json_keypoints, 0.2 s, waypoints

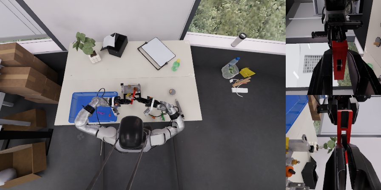R 233 -9 280, 24 97 -1, 0 2 100, 5. L 214 32 280, 5 -100 1, 1 -1 -100, 18. Camera 19 -43 1053, 30 0 -95, 3 -100 1
{"right": {"points": [204.4, -126.0, 282.1, 232.7, -9.6, 267.8, 232.6, -9.2, 292.9]}, "left": {"points": [207.4, 151.7, 278.7, 213.9, 31.7, 261.0, 213.7, 32.0, 298.7]}}

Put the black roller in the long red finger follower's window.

{"right": {"points": [206.0, -119.7, 281.1, 234.0, -3.0, 270.4, 233.9, -2.9, 290.4]}, "left": {"points": [207.0, 151.7, 279.5, 214.2, 31.8, 268.7, 214.1, 32.0, 292.2]}}
